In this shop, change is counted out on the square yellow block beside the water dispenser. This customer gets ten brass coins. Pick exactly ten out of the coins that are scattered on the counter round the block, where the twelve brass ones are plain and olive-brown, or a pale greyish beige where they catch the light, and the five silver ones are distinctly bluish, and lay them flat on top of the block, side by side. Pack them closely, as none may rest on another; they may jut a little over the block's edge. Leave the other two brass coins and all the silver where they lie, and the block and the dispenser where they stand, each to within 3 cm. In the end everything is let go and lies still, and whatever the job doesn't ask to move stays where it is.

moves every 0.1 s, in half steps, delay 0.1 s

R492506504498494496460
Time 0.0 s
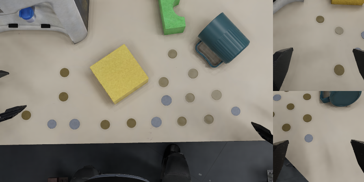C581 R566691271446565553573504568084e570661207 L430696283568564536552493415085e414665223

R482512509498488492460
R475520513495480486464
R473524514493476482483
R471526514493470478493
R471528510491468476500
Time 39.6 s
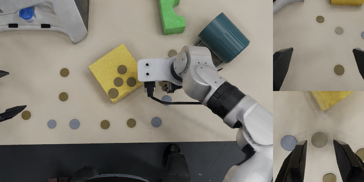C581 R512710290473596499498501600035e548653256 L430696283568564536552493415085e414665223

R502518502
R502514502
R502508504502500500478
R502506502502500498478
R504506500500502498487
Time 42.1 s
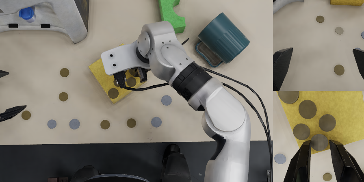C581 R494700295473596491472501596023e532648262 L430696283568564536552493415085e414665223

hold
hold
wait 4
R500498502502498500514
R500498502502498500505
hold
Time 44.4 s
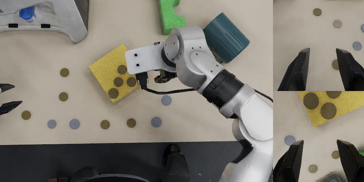C581 R511694292471596498488498599057e548644257 L430699280563571531549495413036e412661221

R545490473497522512527 L497520480491510525500
R549490473499526514525 L497522478490510529500
R549490477499526514515 L499522480492510527500e492472498
R545490477499524514500 L499522482490510529500e494472502
R549490477499524514500 L499524480490510529500
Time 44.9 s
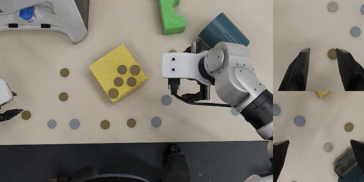C581 R523693288464593504507498600083e560643247 L429703276549584522542499409036e411657221

R549490479499522512500 L501522480489508525500
R537490482499516512500 L497520484491508523500
R531492486501512512500 L495518484493506520500
R531494486501512510500 L495516488495506518500
R523494489500508508500 L495512490495504516500
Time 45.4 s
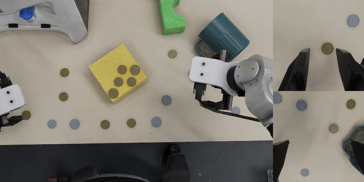C581 R534692284461592509520499598083e566642240 L430706273538591514537499407036e410654222

R518494491498506508500 L496512492495502512500
R512496493498506506500 L494508494497502510500
R510496493498506506500 L494510494499502510500
R512496495498506504500 L494512494499504510500
R512496493498506504500 L496514494497504512500
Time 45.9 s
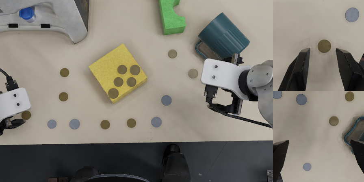C581 R537691283459591511524499597083e568640236 L430708271532594511535499406036e410653222

R514494493498506506500 L494514494497504512500
R514496493498506506500 L494514494497502512500
R508496496498504504500 L494510494498500508500
L496504498
L496502500
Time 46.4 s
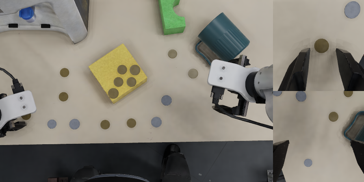C581 R540690282458590512526499597083e569640234 L430711270527596508533499406036e410653223

L494500502
L494500502
L494500502
L494500502
L496500500
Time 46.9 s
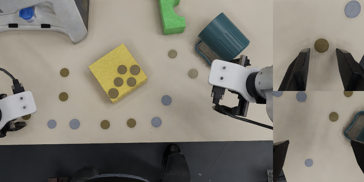C581 R540690282458590512527500596083e569640234 L430711270526596508533499406036e410653223

hold
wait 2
L498510502
L498518504
L498522504
L500520500
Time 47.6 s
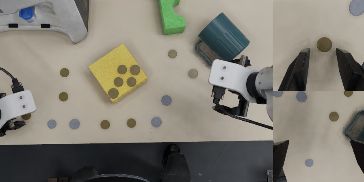C581 R540690282458590512527500596083e569640234 L429713270525596509533500406036e410654224

L502514500498502500478
L502510498498502500478
L504508492496502498487
L505508490496500498492
L512492493496500498492
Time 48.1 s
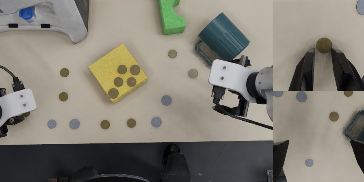C581 R540690282458590512527500596083e569640234 L429713272524597510532502405022e411655225

L518478497496500498492
L539464510
L554454529
L554464525
L555478519
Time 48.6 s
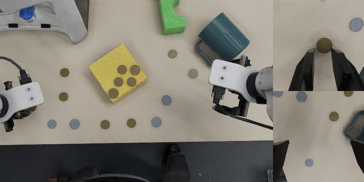C581 R540690282458590512527500596083e569640234 L436706276525596510532502405022e412655230

L561482521
L568478530
L543490516
L543492518
L552490525
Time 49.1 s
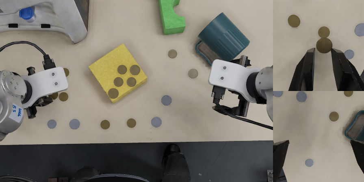C581 R540690282458590512527500596083e569640234 L449702281525596508532499405022e417657241

L570482536
L543492522
L543494524
L552490531
L571484542
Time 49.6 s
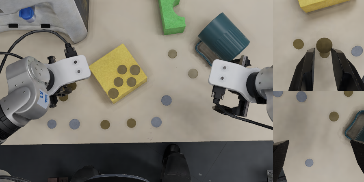C581 R540690282458590512527500596083e569640234 L460699286525597507531499405022e424657251

L546492529
L546494529
L554492535e552482537
L575488542e569478542
L548494529
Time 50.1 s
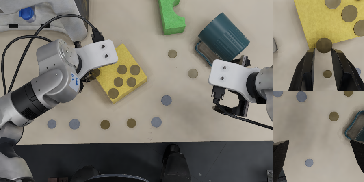C581 R540690282458590512527500596083e569640234 L475697295525597507531499405022e437656261

L546500525
L542498530
L552496529
L538496530
L532494526
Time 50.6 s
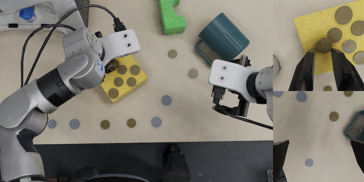C581 R540690282458590512527500596083e569640234 L484698298524597505532497405022e447654265

L521492521
L517494517
L517498515506502500490
L519498515506504500490
L517498515506502500490
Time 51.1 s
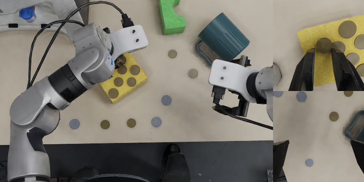C581 R540690282458590512527500596083e569640234 L487700301524597506533497406022e452655266

L519498513506502500490
L519498513506502500490
L515494511506504500490
L513492509506504500490
L510490507506504500490
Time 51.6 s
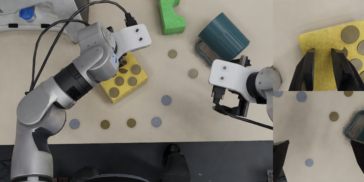C581 R540690282458590512527500596083e569640234 L489702302524597506533498406022e454655266

L510490507504504500490
L510488507
L508488506
L506492504
L504494502
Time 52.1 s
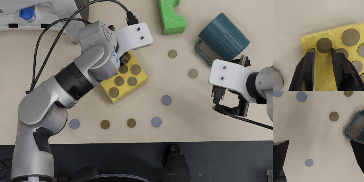C581 R540690282458590512527500596083e569640234 L490701303524597507533499405022e455655266

L502496502
hold
hold
hold
hold
L500500500500500500514
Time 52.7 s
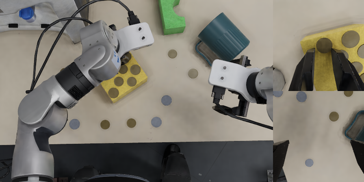C581 R540690282458590512527500596083e569640234 L490701303524597508532500405022e455654266

L500500500500500500507
hold
hold
hold
hold
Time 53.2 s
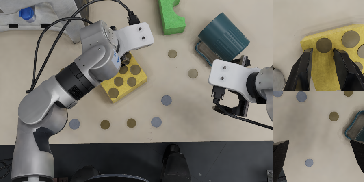C581 R540690282458590512527500596083e569640234 L490701303524597508532500405028e454654266

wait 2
L500498500
L494486496
L486476493
L461476478500500502507
L442482465498500502507
L448490461498500500505
L449500457496500500500
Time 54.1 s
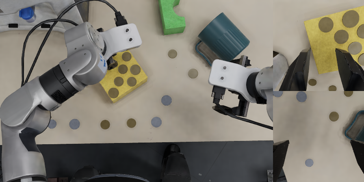C581 R540690282458590512527500596083e569640234 L480696299522597509532502405035e445653264

L445506455496500500500
L433506456
L458504466
L460508468498502498500
L452516467498502500500
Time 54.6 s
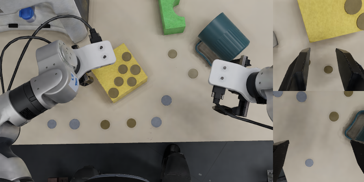C581 R540690282458590512527500596083e569640234 L469698291520598507532500405035e433654259

L434522460
L458512472500500500500
L467514480
L471520482
L461528480
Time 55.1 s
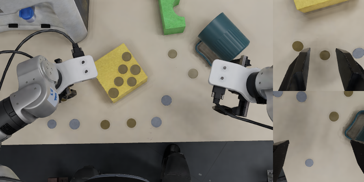C581 R540690282458590512527500596083e569640234 L458703284518598505532499405035e425656252

L471520486500500498500
L477514489e483496479
L486508493
L490512493
L491518490
